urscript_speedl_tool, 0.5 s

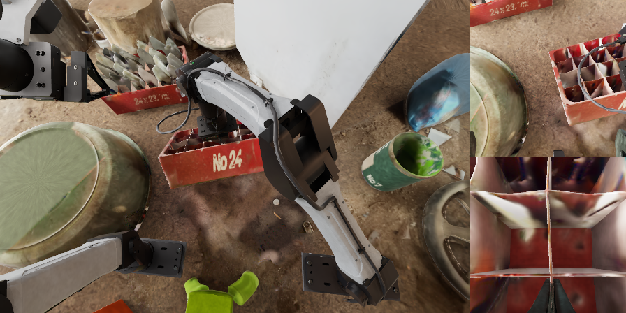R -62 538 279, 7 99 -8, 98 -5 17, 2. L -280 255 236, 3 89 45, 100 0 -8, 98. Camera 789, -4 92 39, 100 4 0

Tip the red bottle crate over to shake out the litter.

speedl(in_tool([0.098, -0.027, 0.008, 0.06, 0.39, -0.58]), a=5) # right
rq_move(254) # right
speedl(in_tool([0.000, 0.000, 0.000, 0.00, 0.00, 0.00]), a=5) # left
rq_move(0) # left
